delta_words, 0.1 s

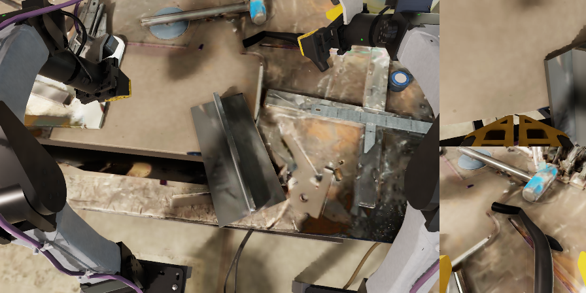R 174 537 465, -63 53 57, 70 7 71, 92. L -235 562 338, 43 89 16, 90 -44 3, 0. Camera 688, -6 94 35, 100 6 0

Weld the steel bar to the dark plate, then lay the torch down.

R left 3 up 6 near 9 ccw 1 tipleft 1 open 1 L right 0
